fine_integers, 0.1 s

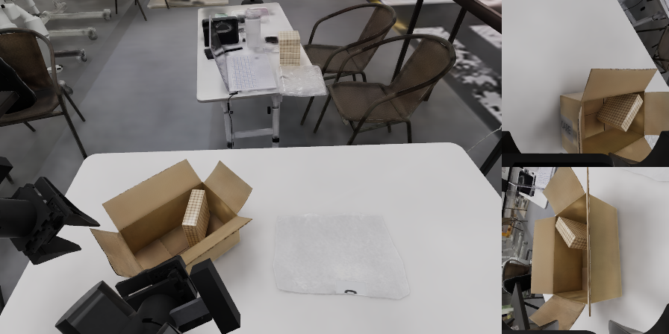R 372 211 162, 82 8 -56, -48 -43 -76, 57. L 451 347 192, 57 -23 -79, 54 -62 57, 53. Camera 157 23 655, 72 6 -70, 5 -100 -3
37227,21094,16228,-20365,12172,-10102,5704,45110,34722,19210,23944,10232,6358,5285

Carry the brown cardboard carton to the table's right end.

39750,21280,13828,-20936,12121,-10078,5720,46732,33860,15406,24017,10456,5937,5242
